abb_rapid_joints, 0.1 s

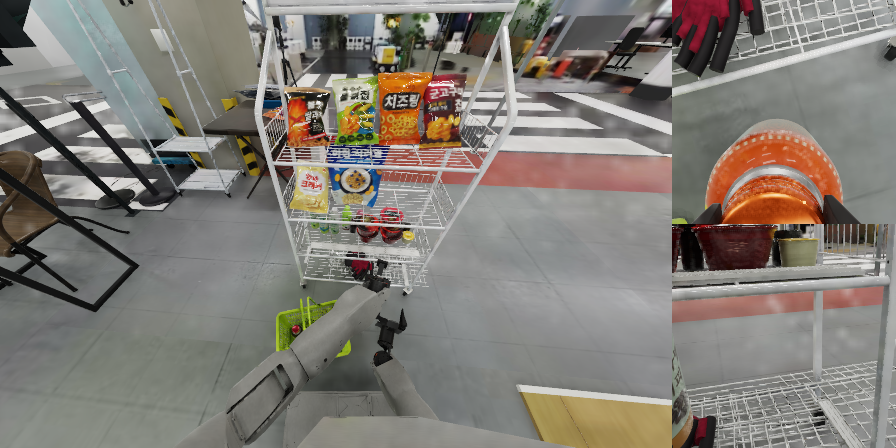R joints 11 -1 16 61 6 46 -40, 465 -187 -533, 93 -35 10, -35 -94 -1, 89. L joints 18 9 -53 -81 53 44 -41, 545 -117 -454, 51 -19 -84, -35 -94 0, 38. Torso joints -555. Base. Camera 159 61 346, 68 0 -73, 0 -100 0
T_ROB_R: MoveAbsJ [11.2,-1.3,16.0,60.6,6.0,45.6,-40.3], vmax, fine, tool0;
T_ROB_R: g_MoveTo 88.9;
T_ROB_L: MoveAbsJ [18.1,8.9,-52.6,-80.8,53.4,44.0,-41.3], vmax, fine, tool0;
T_ROB_L: g_MoveTo 38.1;
Set_torso [-554.8];
Set_base [0.0,0.0,0.0];

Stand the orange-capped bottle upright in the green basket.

T_ROB_R: MoveAbsJ [13.9,-2.6,15.6,66.2,3.3,40.9,-38.3], vmax, fine, tool0;
T_ROB_R: g_MoveTo 89.7;
T_ROB_L: MoveAbsJ [17.3,10.1,-51.0,-83.7,54.1,45.0,-43.1], vmax, fine, tool0;
T_ROB_L: g_MoveTo 0.0;
